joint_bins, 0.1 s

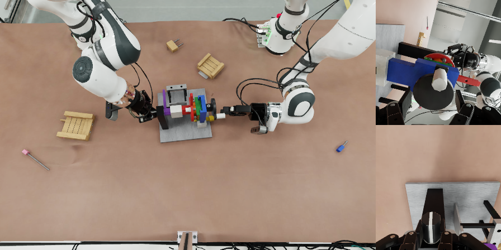R joints 28 17 5 -117 27 141 97, 494 -131 171, -4 34 -94, -99 -11 0, 27. L joints 8 37 -20 -122 -89 103 52, 482 162 167, -5 -100 1, 26 0 96, 70. Camera 827 30 932, -34 -2 -94, 0 100 -2

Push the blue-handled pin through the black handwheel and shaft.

128 128 128 128 128 128 128 0 127 112 129 126 133 130 103 104
